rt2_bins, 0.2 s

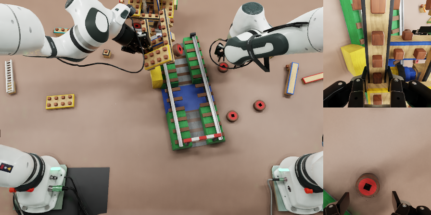R 496 -279 57, -1 0 -100, -53 -85 1, 75. L 473 86 195, 0 -62 -79, 0 -79 62, 32. Camera -93 19 1035, 35 1 -94, 0 -100 -1

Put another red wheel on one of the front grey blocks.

0 128 127 124 127 128 129 38 128 128 128 128 128 128 254
